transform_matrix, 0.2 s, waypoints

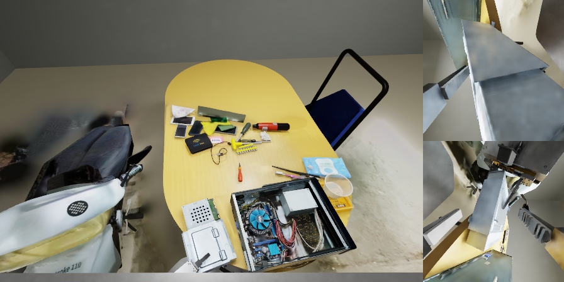R 173 -47 56, 48 79 -39, 21 33 92, 78. L 218 34 24, 61 -67 -42, -28 31 -91, 63. Base. Camera 84 1 867, 64 1 -77, 0 -100 -1
right matrix: -0.854 0.207 0.478 0.173 0.521 0.332 0.787 -0.047 0.004 0.920 -0.391 0.056; gripper: 0.078
left matrix: -0.738 -0.282 0.613 0.218 -0.675 0.312 -0.669 0.034 -0.003 -0.907 -0.420 0.024; gripper: 0.063
base: 0.000 0.000 0.000

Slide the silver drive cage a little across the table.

right matrix: -0.854 0.206 0.478 0.174 0.520 0.330 0.788 -0.046 0.004 0.921 -0.389 0.051
left matrix: -0.757 -0.273 0.594 0.212 -0.654 0.317 -0.687 0.040 -0.001 -0.908 -0.418 0.024; gripper: 0.024
base: 0.000 0.000 0.001
